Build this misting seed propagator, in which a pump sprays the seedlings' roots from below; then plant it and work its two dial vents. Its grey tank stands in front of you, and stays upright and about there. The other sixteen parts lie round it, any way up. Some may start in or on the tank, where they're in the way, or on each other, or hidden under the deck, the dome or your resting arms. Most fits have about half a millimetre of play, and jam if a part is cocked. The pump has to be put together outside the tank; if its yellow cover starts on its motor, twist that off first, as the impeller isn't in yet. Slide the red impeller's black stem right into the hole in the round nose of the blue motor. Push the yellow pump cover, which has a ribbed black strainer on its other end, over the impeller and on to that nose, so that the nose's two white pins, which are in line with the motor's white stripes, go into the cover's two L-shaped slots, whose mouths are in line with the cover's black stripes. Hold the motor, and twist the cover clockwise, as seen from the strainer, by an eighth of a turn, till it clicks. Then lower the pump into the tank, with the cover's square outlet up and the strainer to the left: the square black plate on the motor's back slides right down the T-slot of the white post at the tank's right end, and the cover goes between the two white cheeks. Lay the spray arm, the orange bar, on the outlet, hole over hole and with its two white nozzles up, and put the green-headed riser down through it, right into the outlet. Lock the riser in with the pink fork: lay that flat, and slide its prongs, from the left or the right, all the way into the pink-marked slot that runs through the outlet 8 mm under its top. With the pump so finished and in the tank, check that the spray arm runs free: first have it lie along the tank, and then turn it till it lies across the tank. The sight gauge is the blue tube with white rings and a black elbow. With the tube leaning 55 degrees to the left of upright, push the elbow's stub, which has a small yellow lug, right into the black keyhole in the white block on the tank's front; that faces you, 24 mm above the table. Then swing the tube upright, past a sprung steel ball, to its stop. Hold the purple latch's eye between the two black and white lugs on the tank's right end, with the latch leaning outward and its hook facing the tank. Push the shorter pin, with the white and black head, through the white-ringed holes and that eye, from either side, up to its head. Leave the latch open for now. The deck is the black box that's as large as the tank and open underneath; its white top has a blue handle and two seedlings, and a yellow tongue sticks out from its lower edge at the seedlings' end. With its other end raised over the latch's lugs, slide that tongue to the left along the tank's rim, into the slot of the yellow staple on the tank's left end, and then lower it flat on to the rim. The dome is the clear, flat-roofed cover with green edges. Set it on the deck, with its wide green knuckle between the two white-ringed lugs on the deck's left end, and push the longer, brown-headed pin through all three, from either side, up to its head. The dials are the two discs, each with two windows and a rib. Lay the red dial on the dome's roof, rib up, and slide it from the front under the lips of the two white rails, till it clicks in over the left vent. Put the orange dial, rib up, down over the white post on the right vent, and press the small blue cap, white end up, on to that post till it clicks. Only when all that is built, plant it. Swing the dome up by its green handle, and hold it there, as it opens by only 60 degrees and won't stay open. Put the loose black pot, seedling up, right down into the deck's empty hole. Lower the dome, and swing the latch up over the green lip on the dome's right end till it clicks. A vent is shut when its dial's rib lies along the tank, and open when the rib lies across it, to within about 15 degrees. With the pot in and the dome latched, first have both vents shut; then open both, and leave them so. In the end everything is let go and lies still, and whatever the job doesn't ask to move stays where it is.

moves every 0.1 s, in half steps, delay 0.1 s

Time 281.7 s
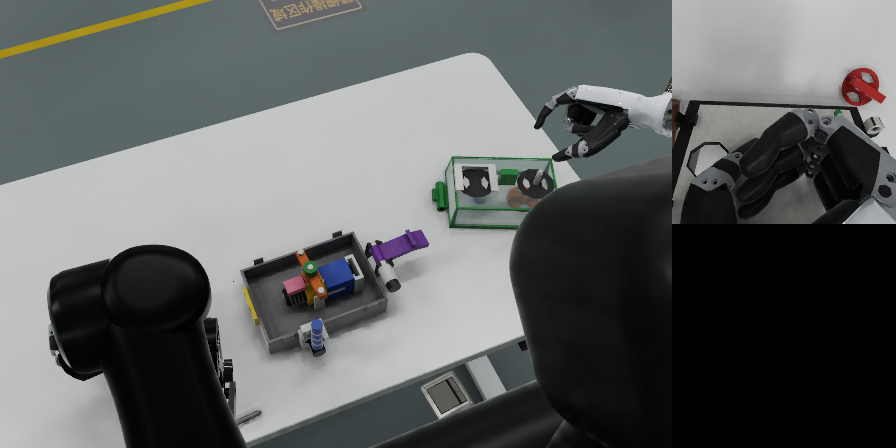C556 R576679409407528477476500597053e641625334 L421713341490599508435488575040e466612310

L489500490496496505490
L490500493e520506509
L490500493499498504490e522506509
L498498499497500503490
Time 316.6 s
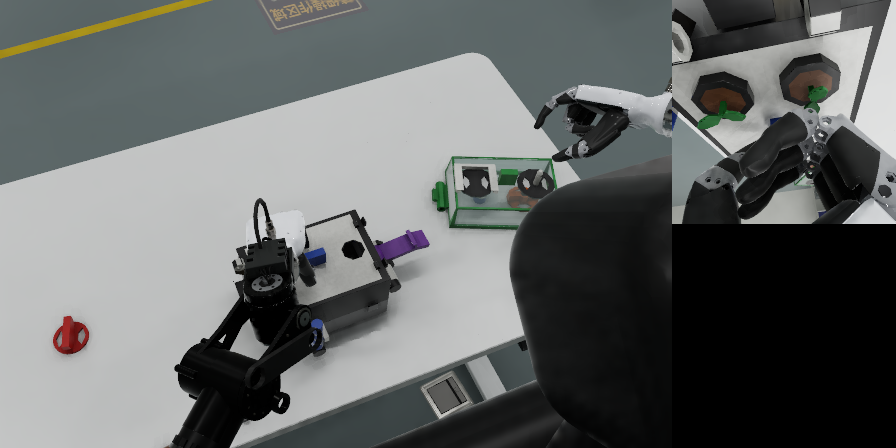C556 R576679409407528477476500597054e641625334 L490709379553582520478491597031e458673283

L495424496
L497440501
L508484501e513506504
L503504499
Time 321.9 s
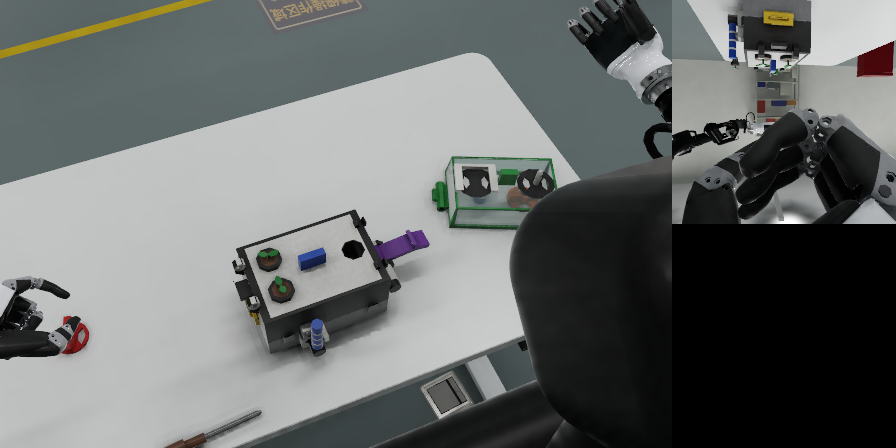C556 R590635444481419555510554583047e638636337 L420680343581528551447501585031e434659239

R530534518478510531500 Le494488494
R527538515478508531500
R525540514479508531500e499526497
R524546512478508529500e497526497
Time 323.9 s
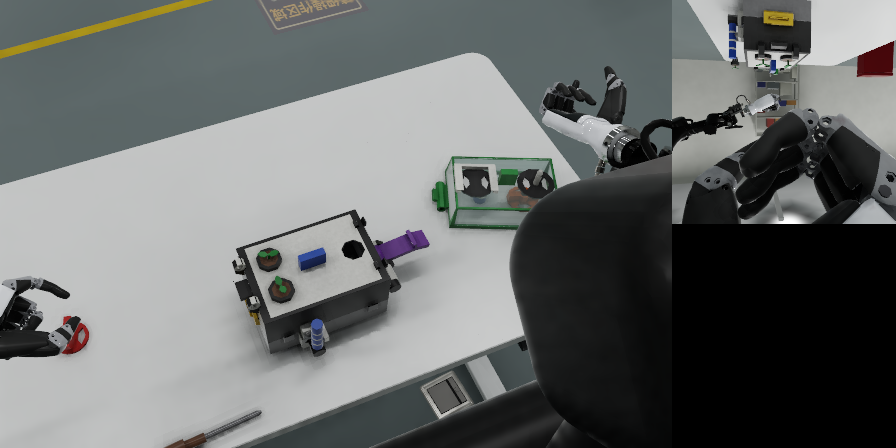C556 R599686445547509588440576524047e636653334 L420680343581528551447501585032e434658238

R489528490489500515500
R490524491491500514500
R492518493494500511500
R494514494495500509500
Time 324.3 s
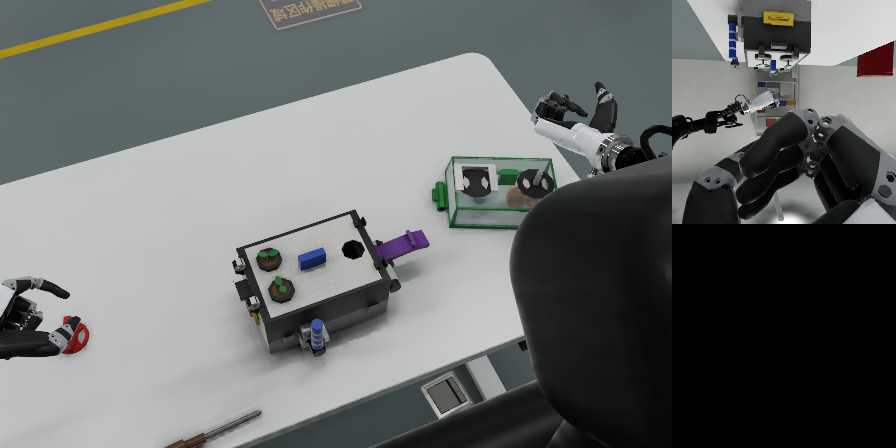C556 R598690443546518587433571520047e635654333 L420680343581528551447501585032e434658238

R495512496496502507500
R495512496496500505500
R495512496496500505500
R497510497496500507500
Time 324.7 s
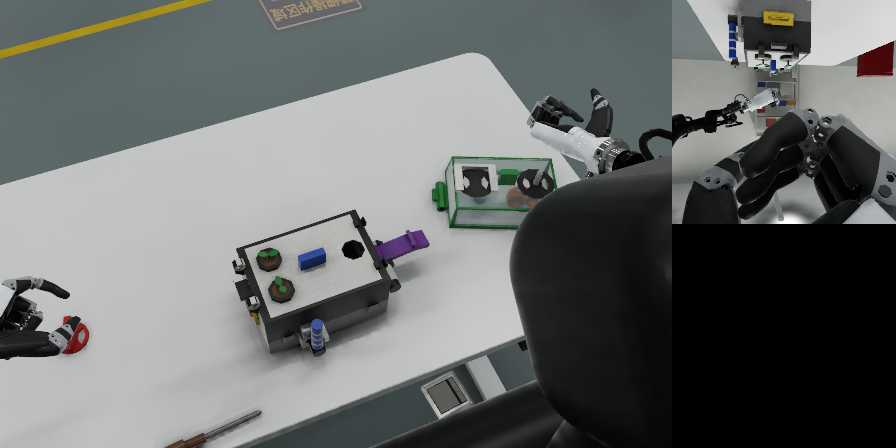C556 R596693442545523586430569518047e635655333 L420680343581528551447501585032e434658238

R497510497496500507500
R499506497
hold
hold
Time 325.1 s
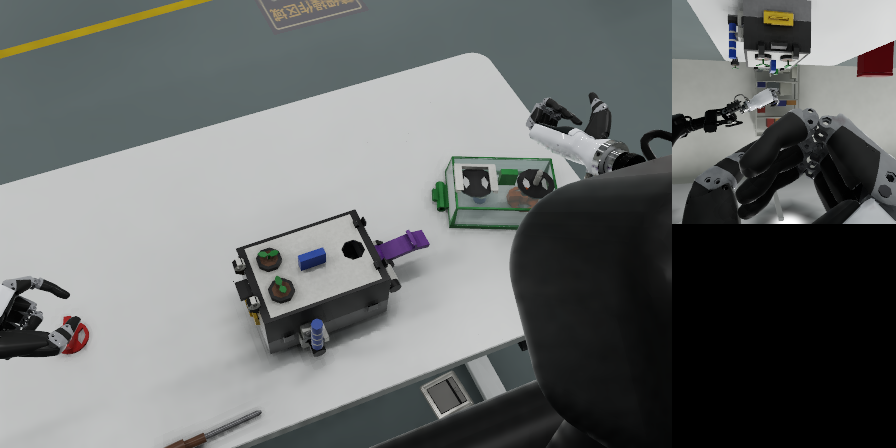C556 R596694441544526586428567517047e635656333 L420680343581528551447501585032e434658238

hold
R486522491491500514500
R475542481483500528500
R468550477479500531500
R468548477481502532500
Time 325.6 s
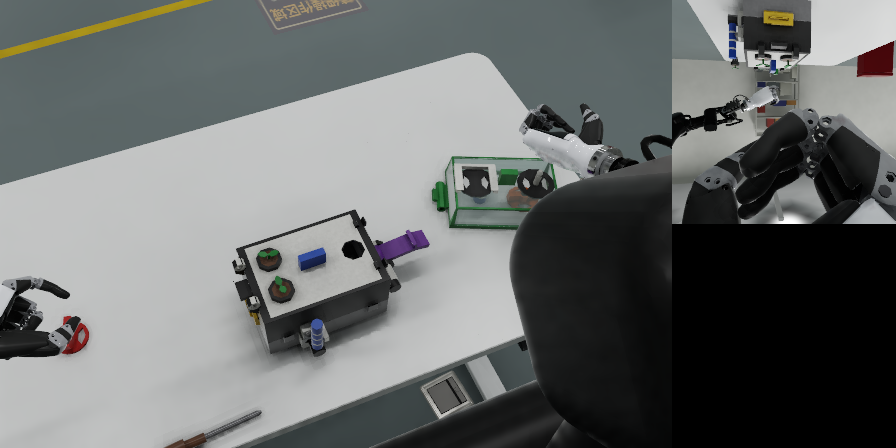C556 R592700438539541583418556511047e634658332 L420680343581528551447501585032e434658238

R466544476483500534500
R464542474483500534500
R466536476483500534500
R464532476483500534500
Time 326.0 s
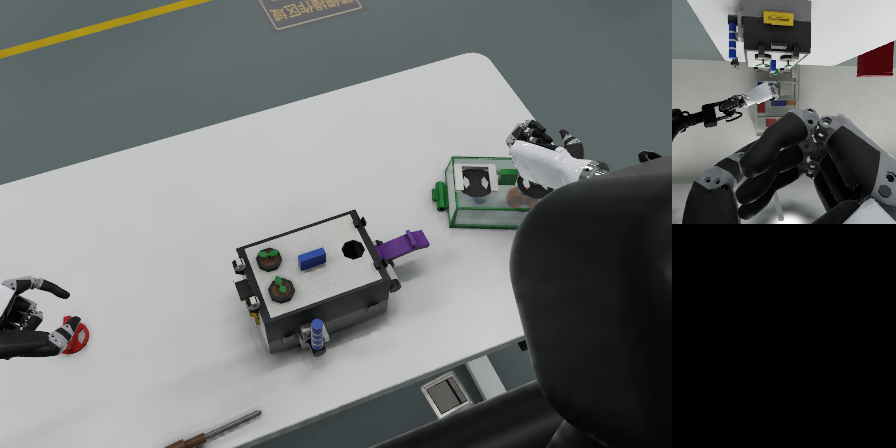C556 R584708433526559576406535505047e632663330 L420680343581528551447501585032e434658238

R482518486489500520500e486530485
R483514488493500517500e485532482
R479514487491502522500
R477516486491500522500
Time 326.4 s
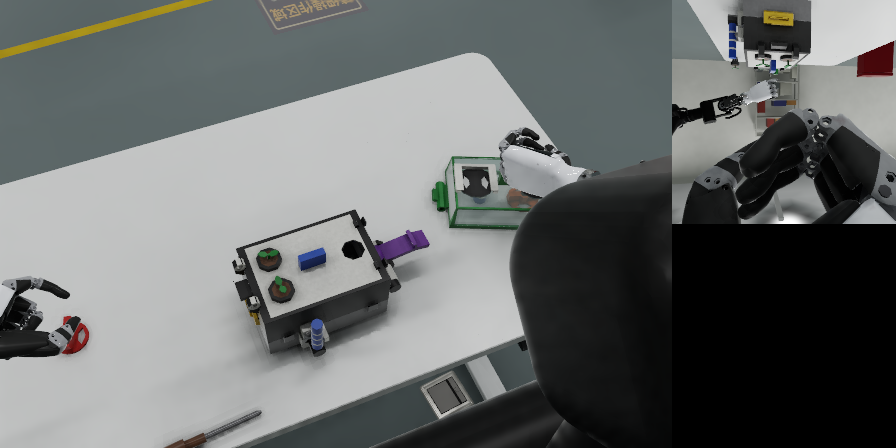C556 R579712430516568572402520503047e630668328 L420680343581528551447501585032e434658238

R488510492494500513500
R492508493494500511500e487522489
R490506493494500511500e483524486
R490508493494502511500
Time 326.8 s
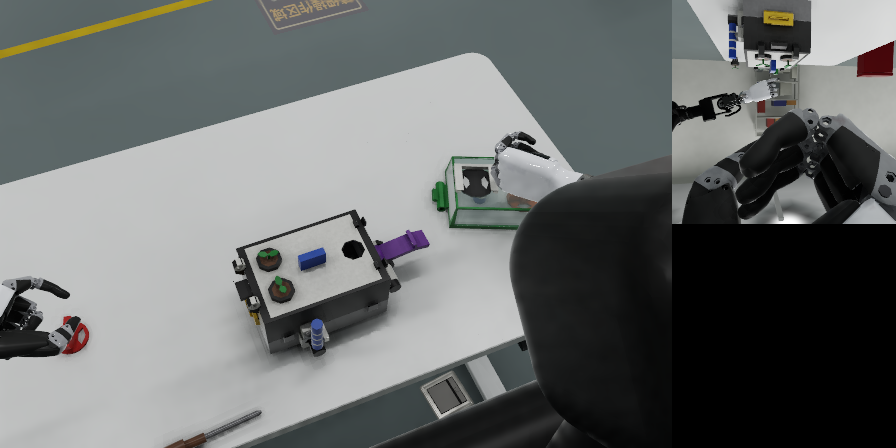C556 R576713429509572569401510502047e628671326 L420680343581528551447501585032e434658238

R491506495497502510500
R491506495497500510500
R492506493497500510500
R494506494495500509500
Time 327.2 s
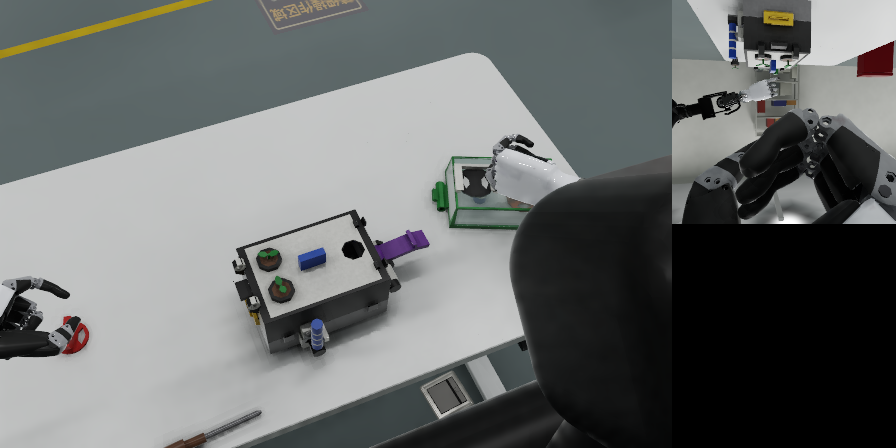C556 R574714428504574567400504503047e626674325 L420680343581528551447501585032e434658238

R495504496496500505500e488516492
Re487514494
hold
hold
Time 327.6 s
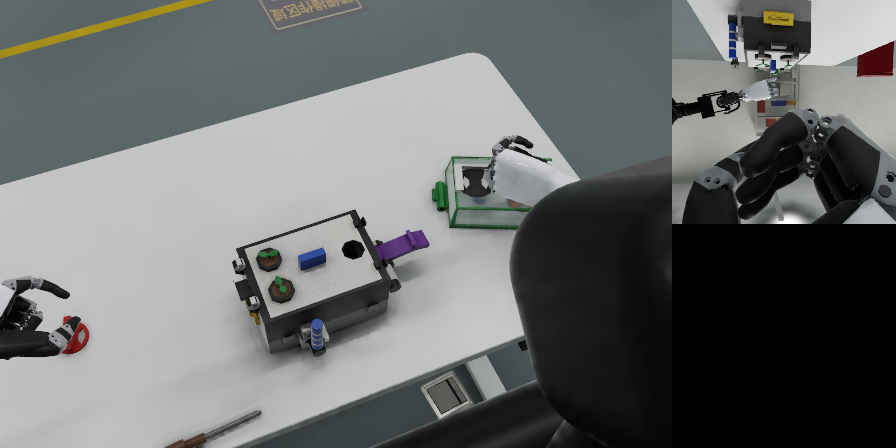C556 R574714427502575566400501503047e625675324 L420680343581528551447501585032e434658238

hold
hold
hold
R500512500
R500524500
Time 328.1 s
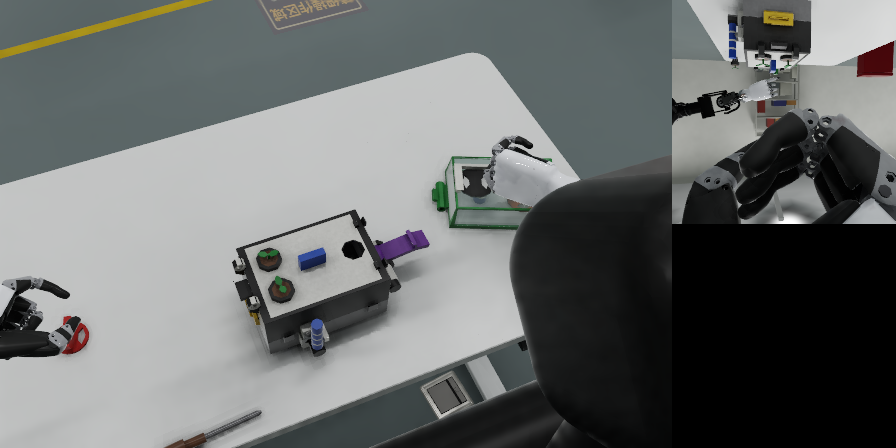C556 R574715427503575566400501503047e624675324 L420680343581528551447501585032e434658238

R498526499
R498520499
R496516499
R496514499
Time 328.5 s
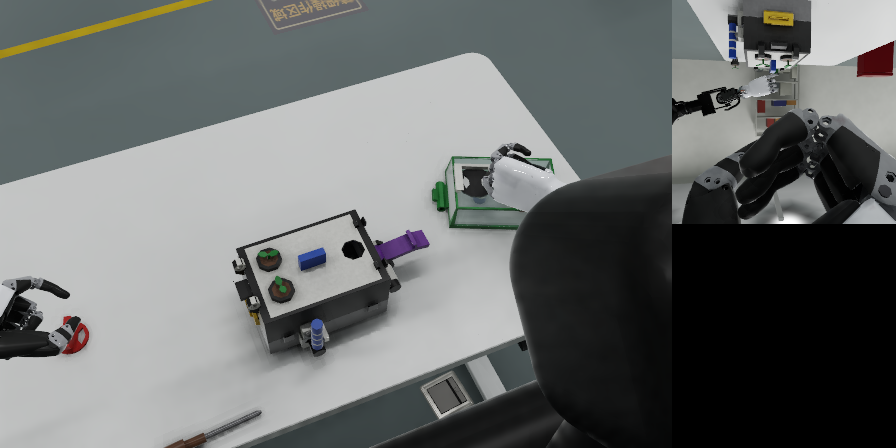C556 R574720427503575566400502503047e623676324 L420680343581528551447501585032e434658238

R498514499
R498514499
R497510501499500502460
R497506501499500502460
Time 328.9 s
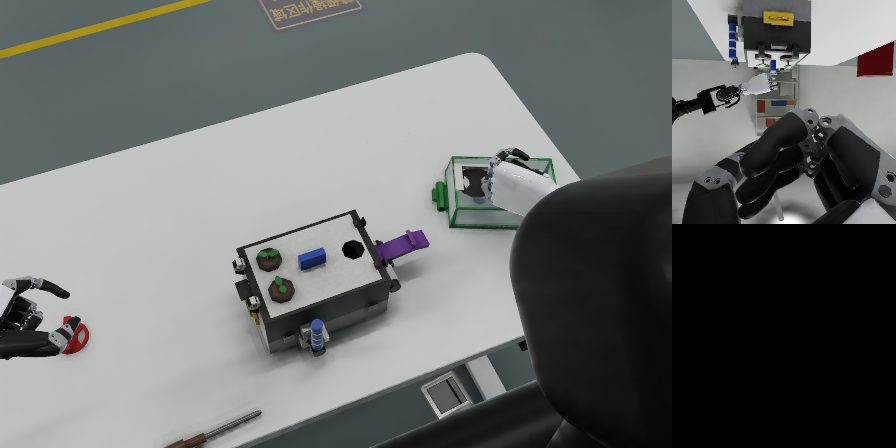C556 R574722427502575566400501503027e622677325 L420680343581528551447501585032e434658238

R499502502500500500477
R500502500500500500477
R500502500500500500477
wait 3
R498458499
R496412499
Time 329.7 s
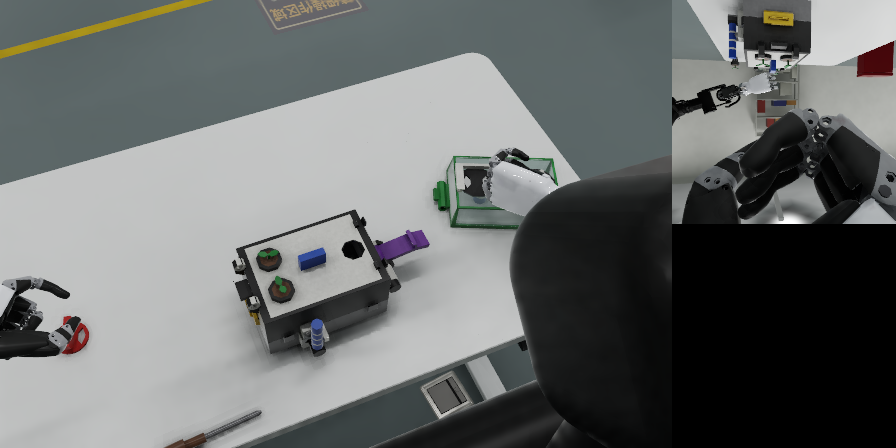C556 R574721427503577564400501503028e623676325 L420680343581528551447501585032e434658238

R472390489504496501490
R447402475504492499490
R436432465504488501490e487520483
R441446468503490503490e474530483
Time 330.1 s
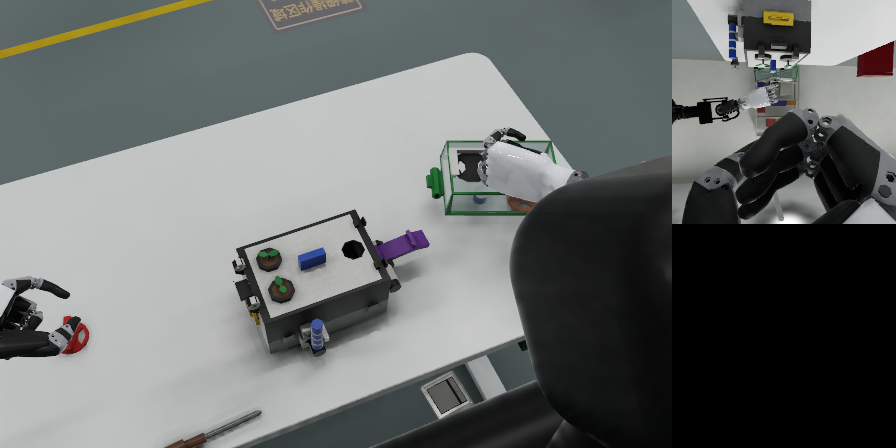C556 R566704422501576565400503498028e625675323 L420680343581528551447501585032e434658238

R440458466503492505490
R437460467503492503490
R438464465502490501490
R436464465501490503490
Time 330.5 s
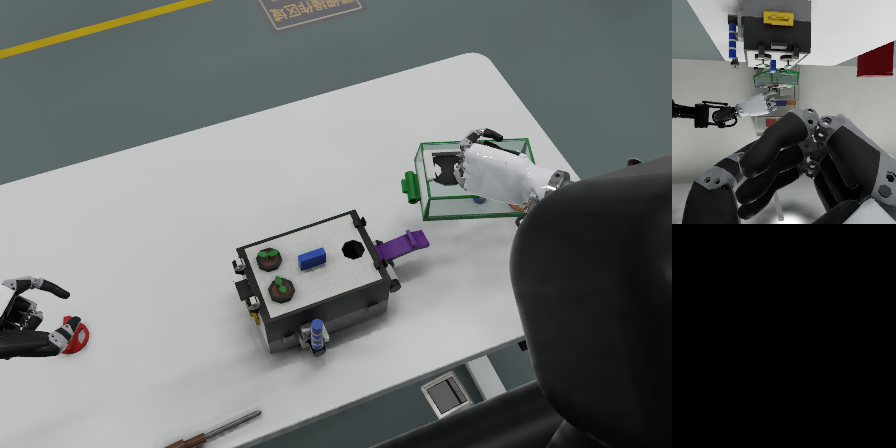C556 R556699416497576565400502494028e622679321 L420680343581528551447501585032e434658238

R433464466503490503490e473518500
R434468464503490503490e471518499
R434468464503490503490
R434470464503490503490
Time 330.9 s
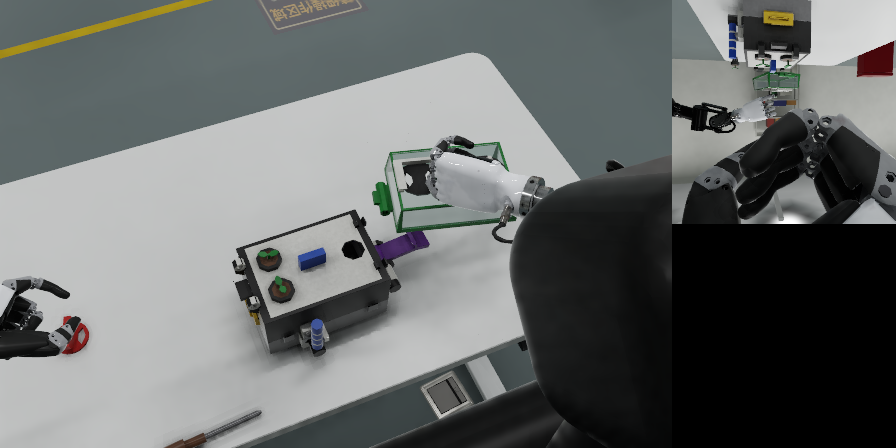C556 R542694408493576565401502486028e617682321 L420680343581528551447501585032e434658238

R434470464503490503490
R434468464501490503490
R434468464501490503490
R434468464503490503490e486494525
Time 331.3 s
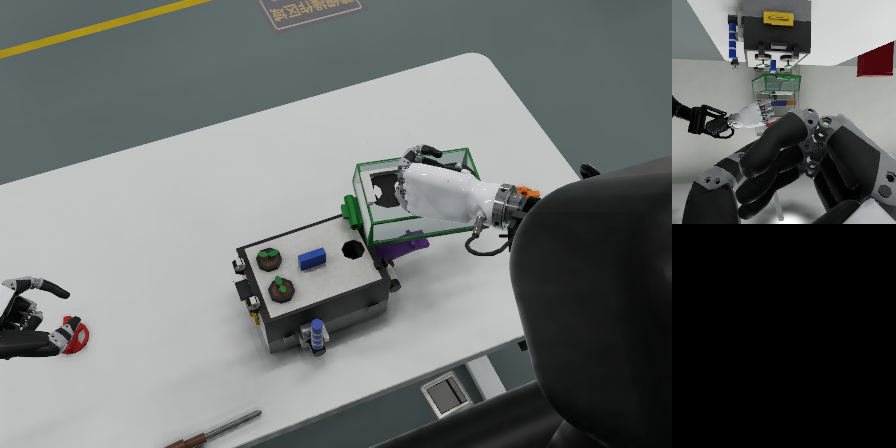C556 R529690401488576564402502480028e612683323 L420680343581528551447501585032e434658238

R434470464503490503490e487490527
R436470465504490501490
R436470463504490501490
R434470462503490503490
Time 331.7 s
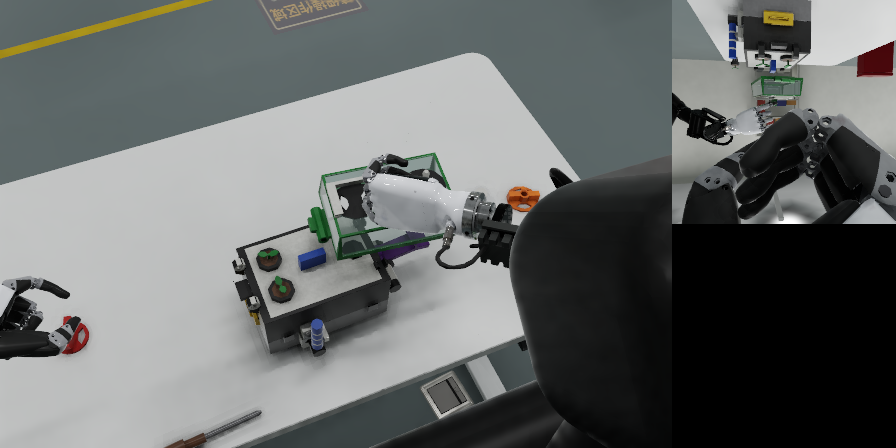C556 R519687395485576564403502475028e608682327 L420680343581528551447501585032e434658238

R433476461501490503490e474490529
R433480461501490503490e475486532
R434482462503490503490
R461486479501494503490
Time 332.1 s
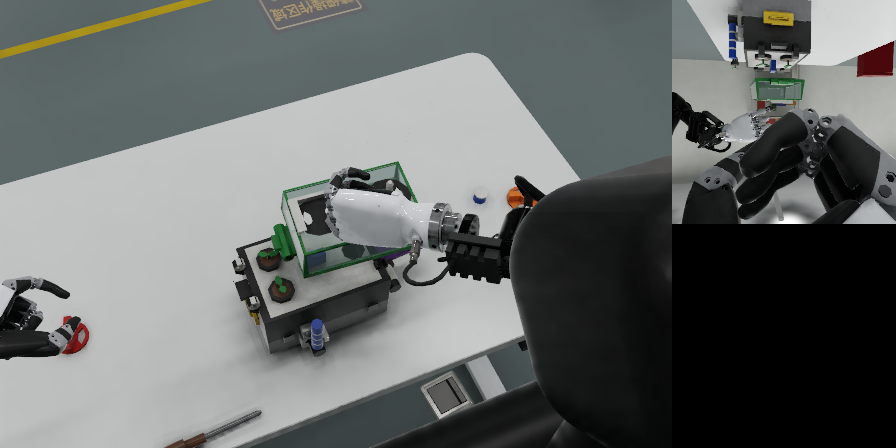C556 R506684387481575563405502468028e603681332 L420680343581528551447501585032e434658238

R464494480501494503490e490488518
R464504482502494501490e491486520
R462504479502494501490
R469500484501496503490
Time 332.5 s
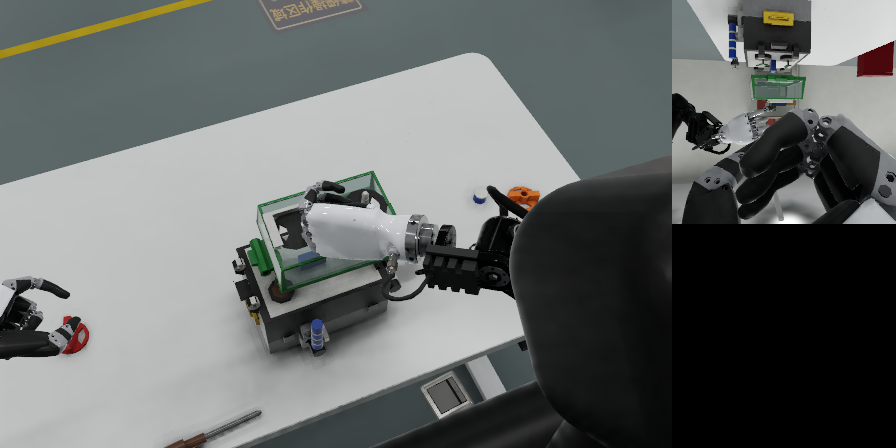C556 R497685382478575562407502464028e599680335 L420680343581528551447501585032e434658238

R473498485
R480498489e495488515
R487500494e503486518
R496504501502498501490
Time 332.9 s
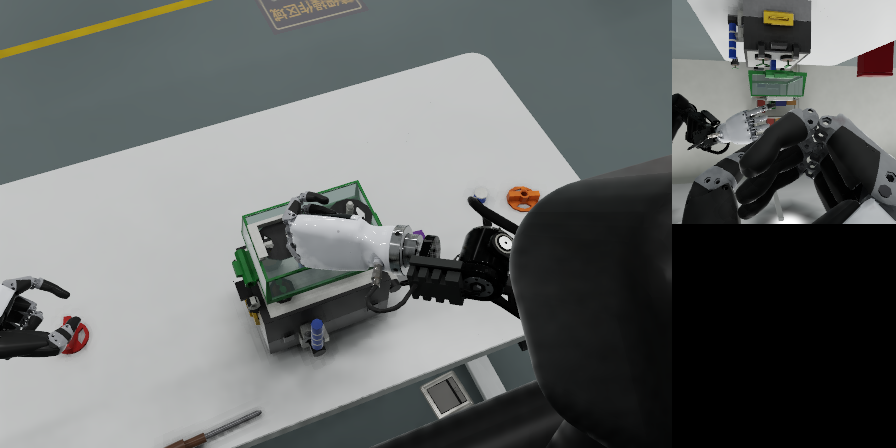C556 R493686379476575562407501463028e597679336 L420680343581528551447501585032e434658238

R499508502
R499508502
R498510499
R498506499
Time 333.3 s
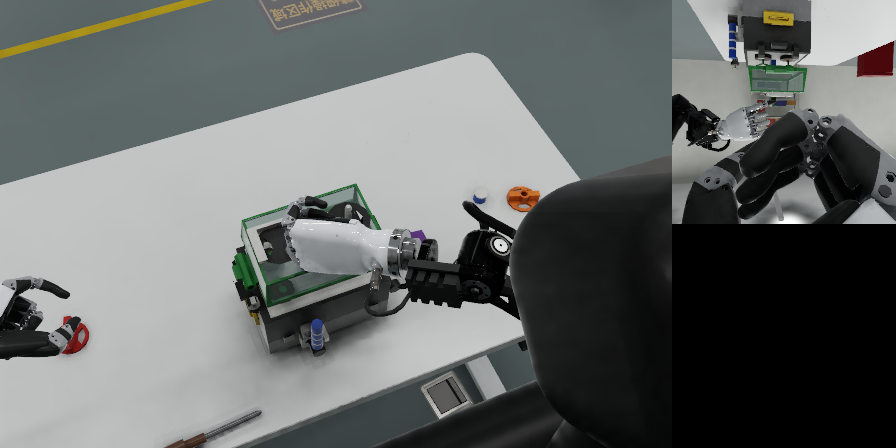C556 R493689380477575562407502463028e597679336 L420680343581528551447501585032e434658238

hold
R498494499
R498494499
R498494499
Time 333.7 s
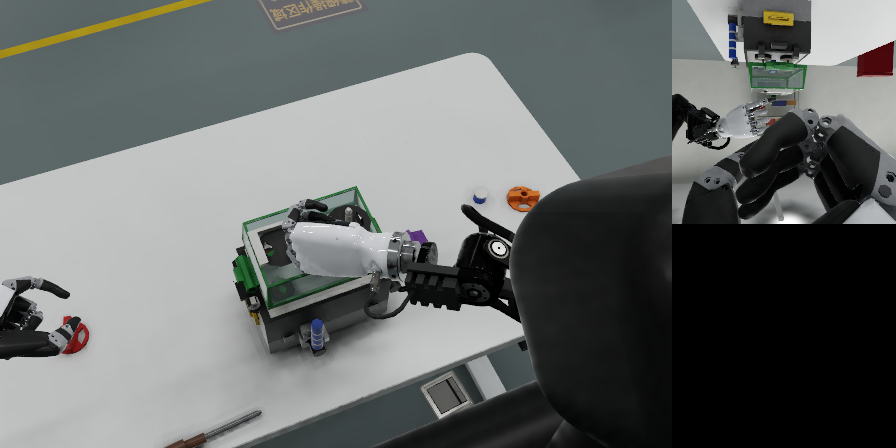C556 R493690380476575562407502463028e598679336 L420680343581528551447501585032e434658238

R498494499
R500496500
R500496500
hold
hold
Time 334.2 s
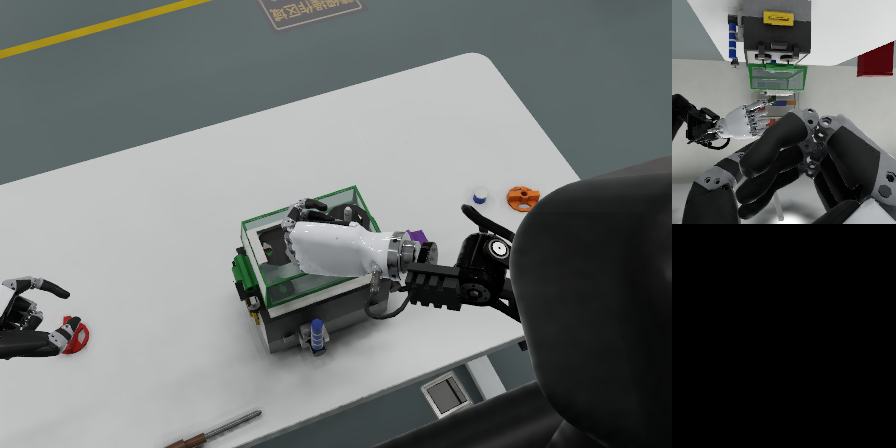C556 R493689379476575562407501462028e598679335 L420680343581528551447501585032e434658238

hold
R501506498
R499512496
R499512496
R499508497
R498504499
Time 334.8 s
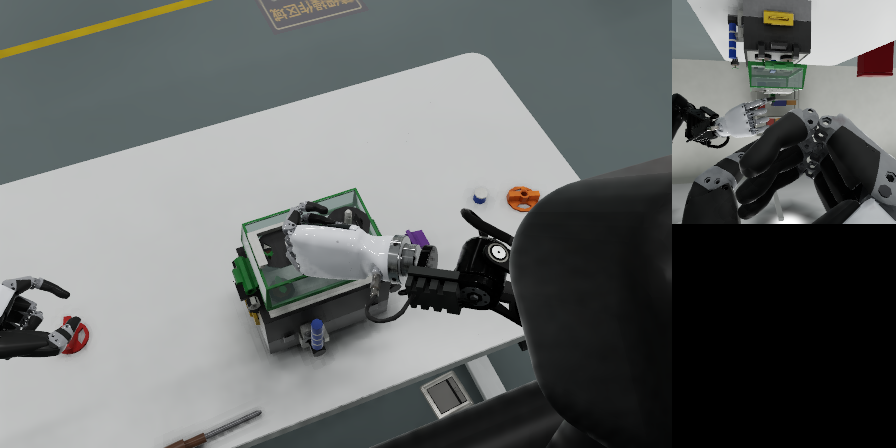C556 R493690379476575562407501462028e598679335 L420680343581528551447501585032e434658238

R498504499
hold
R501506498
R500508500
R500512500
R500512500
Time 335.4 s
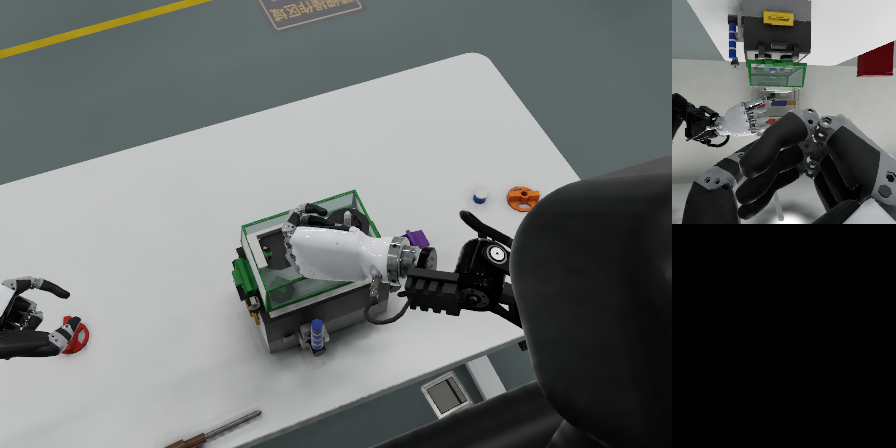C556 R493692379476574562407501462028e598680335 L420680343581528551447501585032e434658238

R501512498
R501514498
R503518499
R503524499
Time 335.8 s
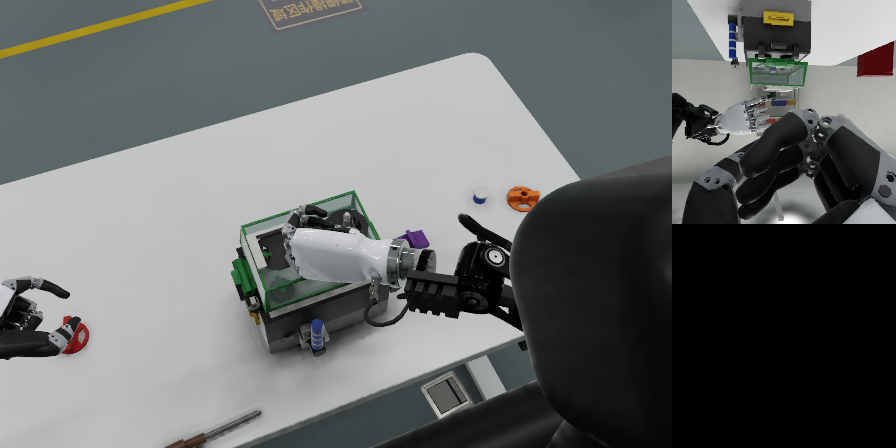C556 R493692379475574563407500462028e598680334 L420680343581528551447501585032e434658238

R503528499
R500500500500500500490
R500500500
hold
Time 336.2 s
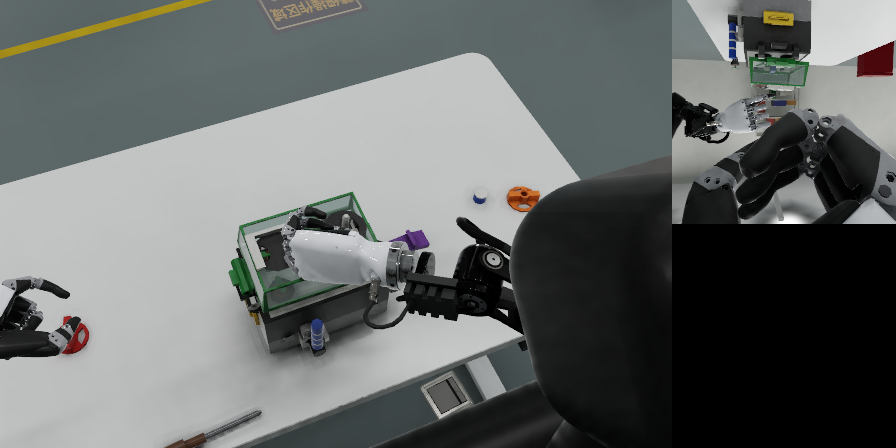C556 R492693379474573563407500462028e598680334 L420680343581528551447501585032e434658238

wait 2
R502500501
R504498499
R505498497
R507498498
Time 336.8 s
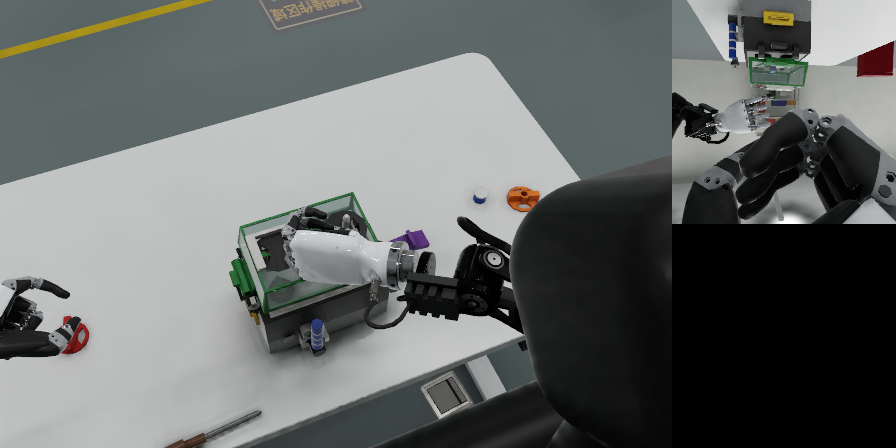C556 R493693379474573563407500462028e598680334 L420680343581528551447501585032e434658238

R504500499
R502502501
hold
hold
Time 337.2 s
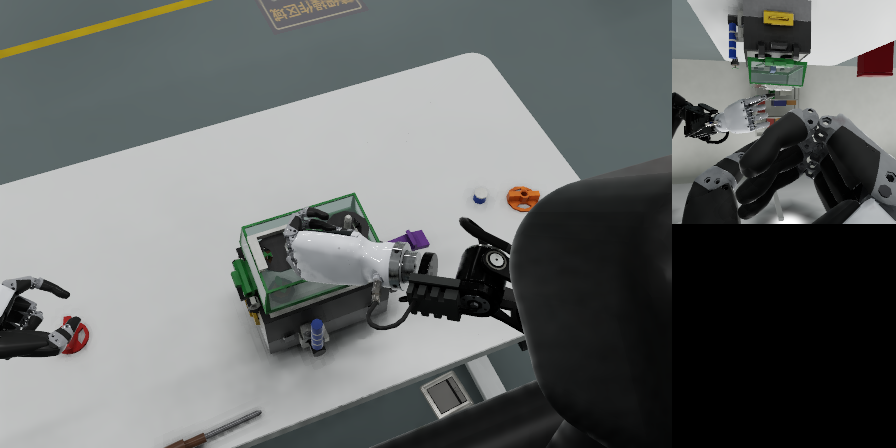C556 R493693379474573563407500462028e599680333 L420680343581528551447501585032e434658238

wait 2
R501502503
R499504504
R500504500
R504502495
R503502499
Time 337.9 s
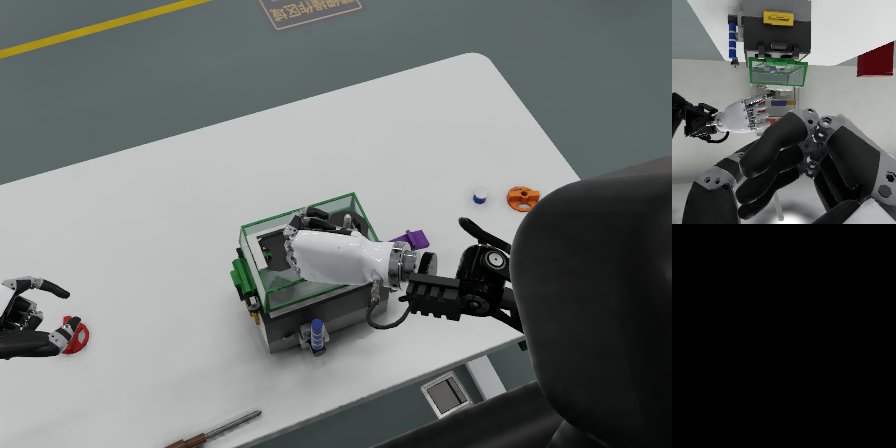C556 R493693379474573563407499462028e599680333 L420680343581528551447501585032e434658238

R499502504
R499502504
R500504500
R501504498
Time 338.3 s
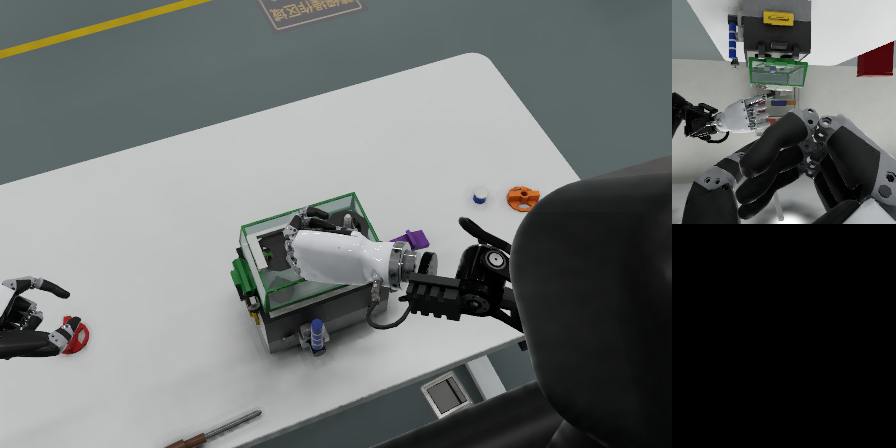C556 R493693379474573563407500462028e599680333 L420680343581528551447501585032e434658238

R501504498
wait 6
R500500500
R500496500
hold
hold
hold
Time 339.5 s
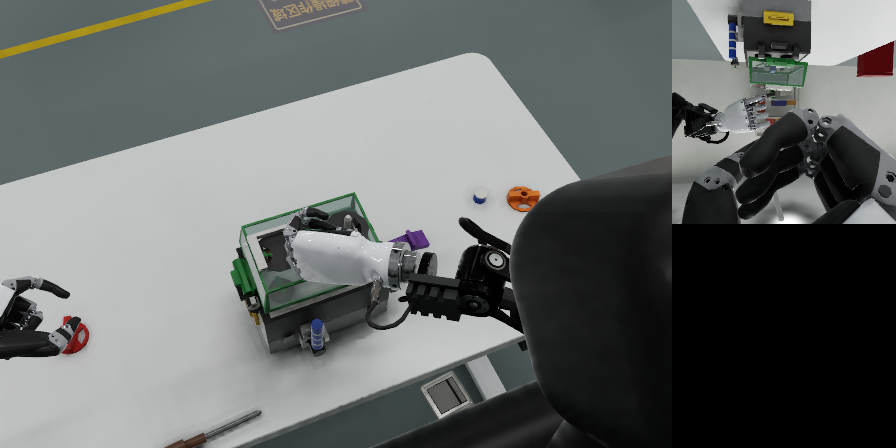C556 R493693379474573563407500462028e599680334 L420680343581528551447501585032e434658238

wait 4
R499500504
R498504508
R500504500
R505502491
R505502491
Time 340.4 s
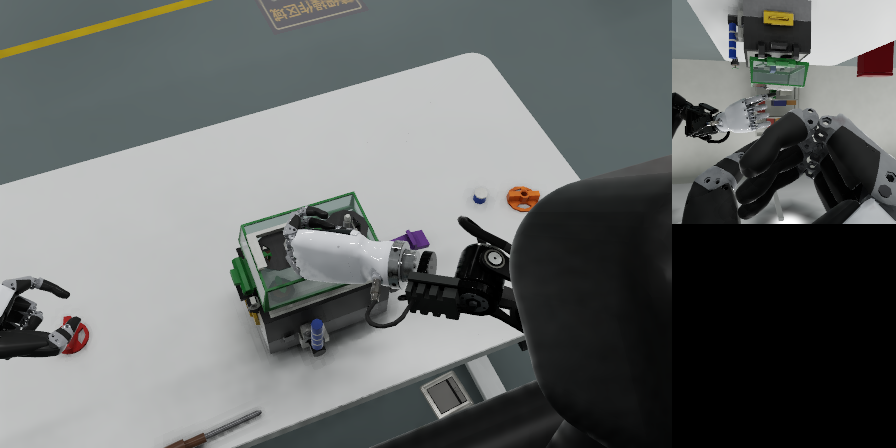C556 R493693379474573563407500462028e599680334 L420680343581528551447501585032e434658238

R499502502
R496500511
R494498511
R498494506
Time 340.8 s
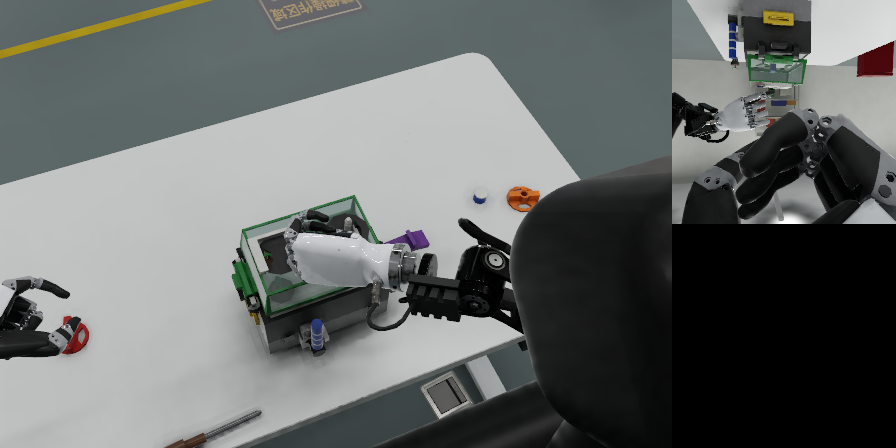C556 R493694379475574562408500462028e599680333 L420680343581528551447501585032e434658238

R502494501
R502494501
R500496500
R499496502
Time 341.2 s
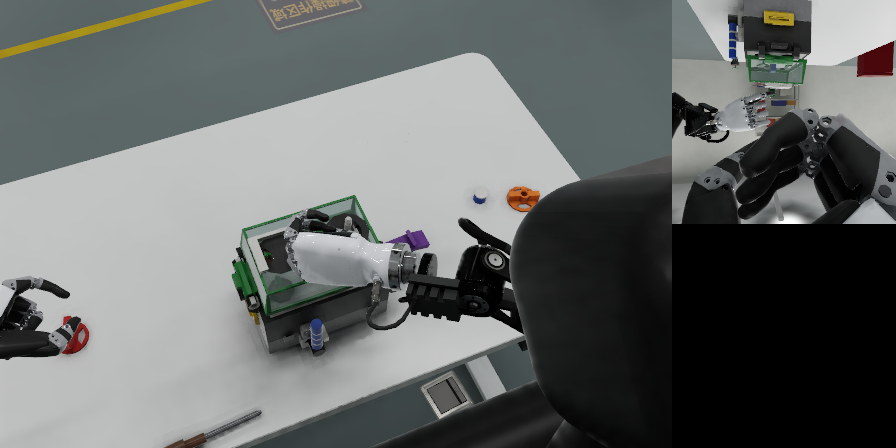C556 R493694379475574562407500462028e599680333 L420680343581528551447501585032e434658238

R499496502
R497496501
R498496499
R500496500
hold
R499502502
R499508502
R500512500
R500500500
